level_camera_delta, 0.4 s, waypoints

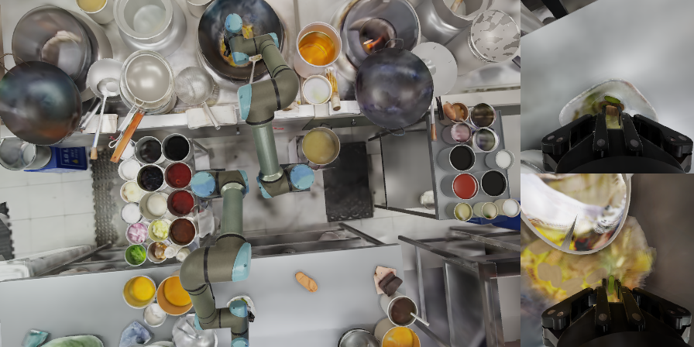R -140 1312 760, -17 97 16, -39 8 -92, 21. L -59 1305 -672, 0 100 0, 95 0 -31, 24. Camera 1349, 3 100 4, 100 -3 0

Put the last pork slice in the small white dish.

R499504500500500499487 L500502501500500500512
